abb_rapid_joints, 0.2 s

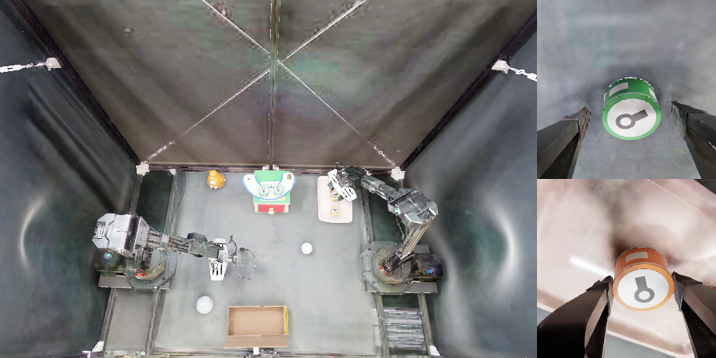R joints -61 13 28 1 49 87, 307 -290 26, 1 0 -100, -86 -51 -1, 43. L joints 1 4 45 2 43 -3, 4 196 22, 0 1 -100, -100 -3 0, 64. Camera -212 17 1258, 43 -1 -90, 1 -100 1
T_ROB_R: MoveAbsJ [-61.0,12.5,27.8,0.6,49.4,87.2], vmax, fine, tool0;
T_ROB_R: g_MoveTo 42.6;
T_ROB_L: MoveAbsJ [1.0,3.5,44.8,1.6,43.1,-3.3], vmax, fine, tool0;
T_ROB_L: g_MoveTo 63.8;

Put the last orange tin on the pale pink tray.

T_ROB_R: g_MoveTo 64.4;
T_ROB_L: g_MoveTo 32.2;
